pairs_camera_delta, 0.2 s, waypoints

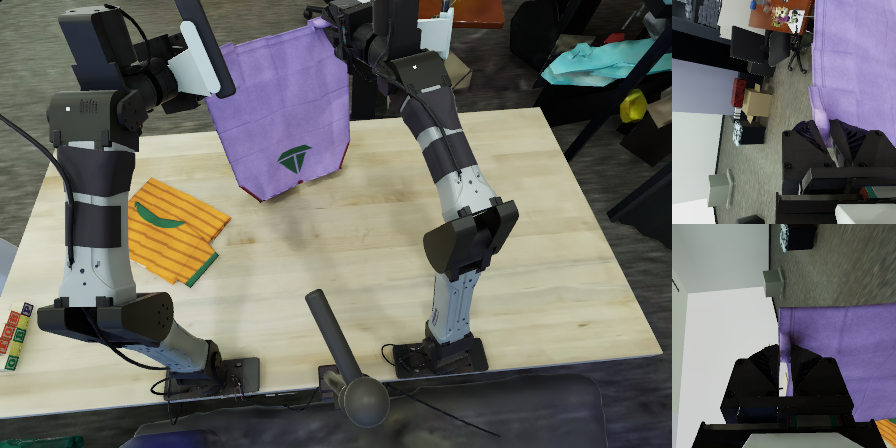R -18 -381 687, -50 -62 60, 12 64 76, 11. L -220 -282 621, 31 -59 74, 26 80 54, 12. Camera 851, -1 -48 -87

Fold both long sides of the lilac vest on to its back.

R: position x=+1 y=-4 z=-3 rotation rx=+0.8 ry=+0.4 rz=+0.6 grip=-11 | L: position x=-1 y=+0 z=+0 rotation rx=-0.3 ry=+0.2 rz=+0.0 grip=-12
